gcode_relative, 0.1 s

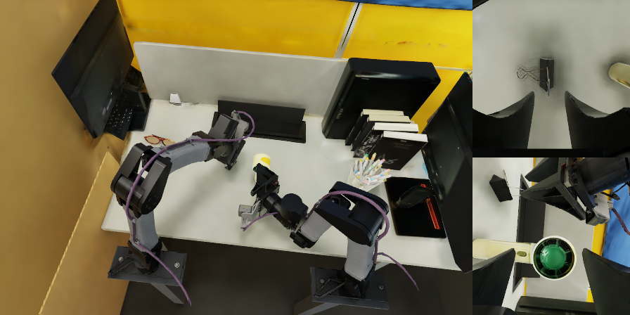R 294 -4 120, 69 72 -8, 3 8 100, 87. L 379 103 77, 53 -28 -80, -45 -89 1, 39. Camera -189 46 957, 54 3 -84, 10 -99 3

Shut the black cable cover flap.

T1 G91 G1 X-6.9 Y0.6 Z1.0 A-0.2 B0.0 C-0.2 S87.0
T2 G91 G1 X2.9 Y0.8 Z12.3 A0.7 B-0.6 C-1.1 S38.9
